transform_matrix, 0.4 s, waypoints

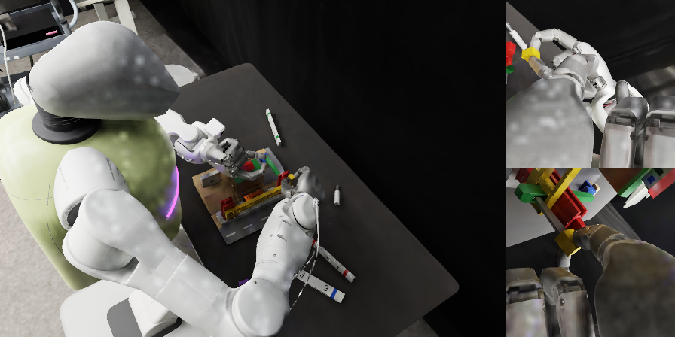R 490 -101 131, 7 74 -67, -100 7 -4, 11, tips -38 -83 195, -35 -100 194, -20 -74 103, 1 -77 96, 20 -84 87. L 401 -81 248, 90 -42 15, -44 -82 36, 33, tips -47 72 200, -44 113 200, -20 74 102, 0 76 96, 18 82 86. Camera 68 -598 1023, 30 52 -80, 86 -50 0
right matrix: -0.019 -0.997 0.074 0.490 -0.670 0.068 0.739 -0.101 -0.742 -0.036 -0.669 0.131; gripper: 0.011; thumb: -0.038 -0.083 0.195; index: -0.035 -0.100 0.194; middle: -0.020 -0.074 0.103; ring: 0.001 -0.077 0.096; little: 0.020 -0.084 0.087
left matrix: 0.023 -0.444 0.896 0.401 0.389 -0.821 -0.417 -0.081 0.921 0.358 0.154 0.248; gripper: 0.033; thumb: -0.047 0.072 0.200; index: -0.044 0.113 0.200; middle: -0.020 0.074 0.102; ring: 0.000 0.076 0.096; little: 0.018 0.082 0.086

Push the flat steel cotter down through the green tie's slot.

right matrix: -0.020 -0.997 0.075 0.490 -0.669 0.069 0.740 -0.101 -0.743 -0.036 -0.668 0.131; gripper: 0.000; index: -0.035 -0.101 0.194
left matrix: 0.023 -0.444 0.896 0.401 0.388 -0.822 -0.417 -0.081 0.922 0.357 0.153 0.248; gripper: 0.036; thumb: -0.046 0.072 0.200; index: -0.044 0.112 0.200
